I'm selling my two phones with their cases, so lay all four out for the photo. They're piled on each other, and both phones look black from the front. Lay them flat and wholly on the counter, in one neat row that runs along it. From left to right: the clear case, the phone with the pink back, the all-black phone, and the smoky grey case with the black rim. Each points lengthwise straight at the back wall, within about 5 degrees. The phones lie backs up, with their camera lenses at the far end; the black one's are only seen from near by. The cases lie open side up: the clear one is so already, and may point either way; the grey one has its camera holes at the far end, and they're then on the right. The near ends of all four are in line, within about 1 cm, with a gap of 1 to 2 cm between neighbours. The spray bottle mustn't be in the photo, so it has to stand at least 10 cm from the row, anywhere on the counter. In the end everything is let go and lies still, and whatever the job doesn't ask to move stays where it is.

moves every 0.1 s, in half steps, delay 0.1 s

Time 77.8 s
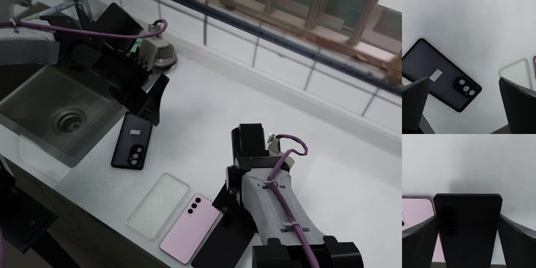C554 R523691330513596524585502448070 L470672385552584515562474426086

R503508494 L484506529481446515500
R503508494 L483508528484444516500
R503508494 L484508529485444515500
R503508494 L481508528486444517500
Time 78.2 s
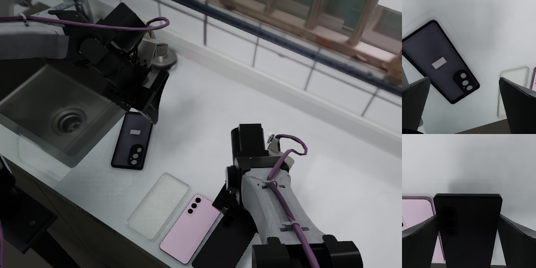C554 R523691330514596524585501448070 L466675387539591516580475446086

R503508494 L482510530489442517500
R503508494 L483512528491444516500
R503508494 L482514526494446517500
R502506492 L484522520494454517500
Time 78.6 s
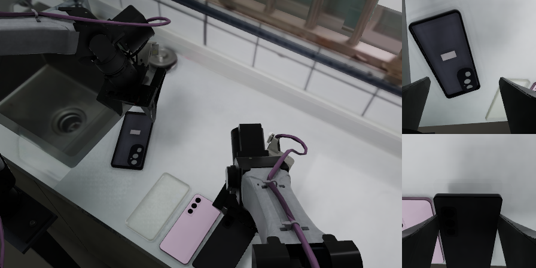C554 R523691330514596524585501448070 L462677388525595517593481469086

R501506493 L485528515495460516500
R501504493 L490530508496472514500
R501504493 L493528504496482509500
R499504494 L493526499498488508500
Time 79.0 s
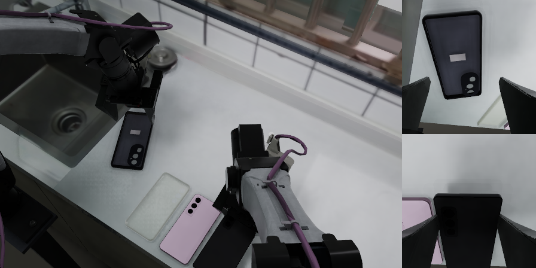C554 R523691330514596524586500448070 L460682388514598516598488485086

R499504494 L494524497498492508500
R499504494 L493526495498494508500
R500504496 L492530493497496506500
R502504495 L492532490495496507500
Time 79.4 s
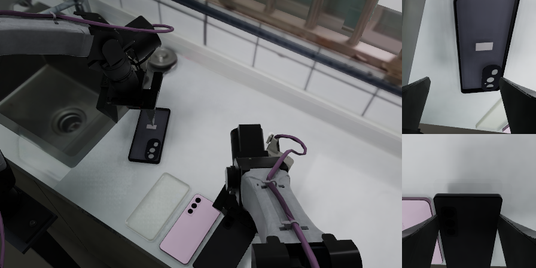C554 R523691330514596524586500449070 L460684388512598516599490487086

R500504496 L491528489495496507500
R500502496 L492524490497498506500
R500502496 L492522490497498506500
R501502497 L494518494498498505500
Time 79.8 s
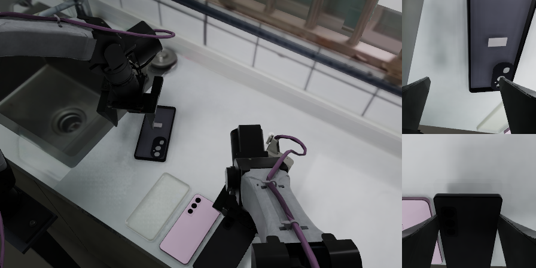C554 R523692330514596524586500449070 L460686387511598515599491488086

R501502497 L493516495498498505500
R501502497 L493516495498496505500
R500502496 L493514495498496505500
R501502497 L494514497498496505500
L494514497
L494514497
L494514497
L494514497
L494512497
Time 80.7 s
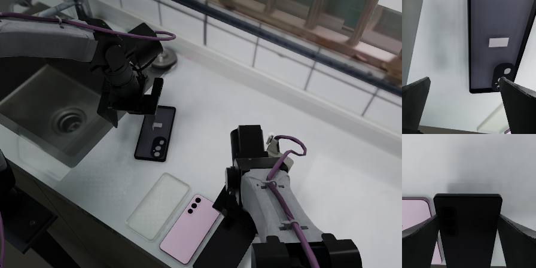C554 R523692330514596524586500449070 L460687387510598515599492488086

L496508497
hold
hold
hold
